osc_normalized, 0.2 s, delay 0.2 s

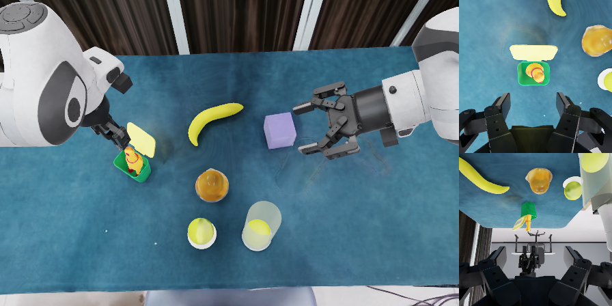R 445 -123 280, -7 87 -49, -100 -8 0, 75. L 447 270 226, -1 0 -100, -54 -84 0, 60. Camera 143 -4 857, 40 3 -92, 3 -100 -2

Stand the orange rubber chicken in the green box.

done
